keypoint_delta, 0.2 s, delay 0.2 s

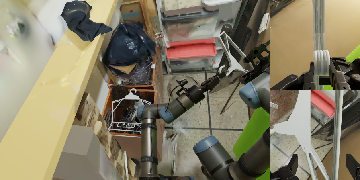R 337 717 591, -6 73 68, 84 -33 43, 79. L 221 712 586, 86 -31 40, 4 -74 -67, 25. Camera 1516, -18 77 62, 97 23 0

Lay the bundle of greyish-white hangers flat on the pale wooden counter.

R501489489496501499504498503 L499508509498519517501482484
